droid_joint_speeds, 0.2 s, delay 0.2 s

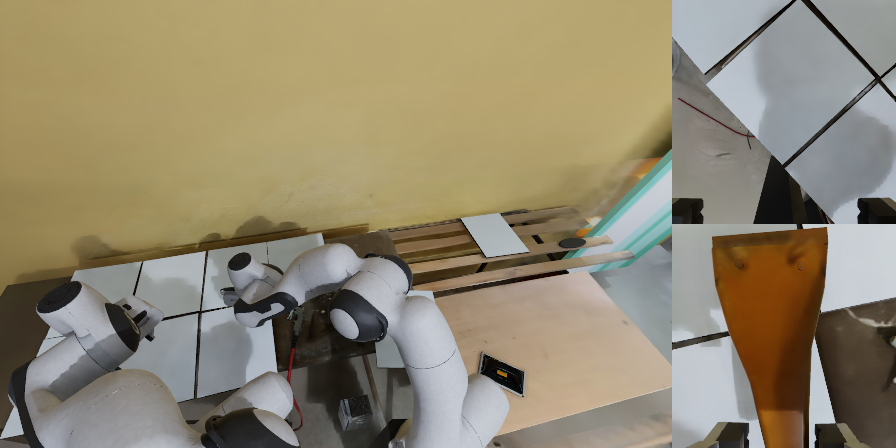R joints 36 43 19 -99 -20 138 111, 402 296 75, 0 -2 -100, -2 -100 2, 32. L joints 40 -40 21 -158 15 119 33, 160 521 309, 0 0 -100, 87 -49 0, 78. Camera -110 48 1088, 67 -3 -74, -1 -100 3

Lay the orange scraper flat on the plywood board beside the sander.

[-0.01, 0.01, 0.02, 0.00, -0.02, 0.00, 0.01, 1.00, 0.00, 0.00, 0.00, 0.00, 0.00, 0.00, 0.00, 0.01]
